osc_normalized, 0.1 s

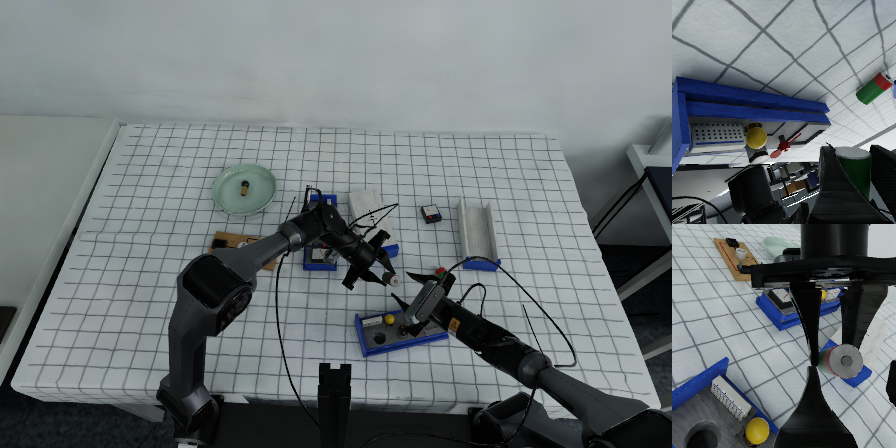R 241 -114 138, 67 64 -39, 75 -56 36, 49. L 281 -77 108, -15 -67 -73, 75 -55 35, 26. Camera -133 21 928, 55 2 -83, 5 -100 1

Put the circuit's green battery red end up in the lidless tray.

[0.017, 0.015, -0.024, 0.000, 0.000, 0.000, 0.04, 0.000, 0.000, 0.000, 0.000, 0.000, 0.000, 0.62]
